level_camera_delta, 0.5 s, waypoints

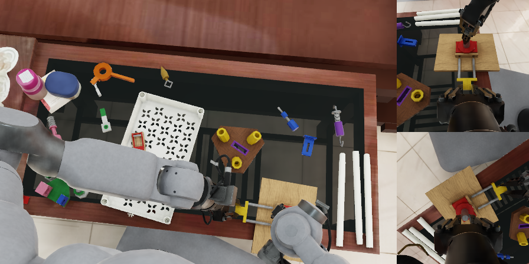R 229 1133 113, 16 97 19, -77 0 64, 20. L 105 1168 136, 48 87 -8, -17 0 -98, 21. Camera 1193, 0 96 29, 100 0 0

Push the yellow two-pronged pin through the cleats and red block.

R500500500500500500480 L513497497501501500479
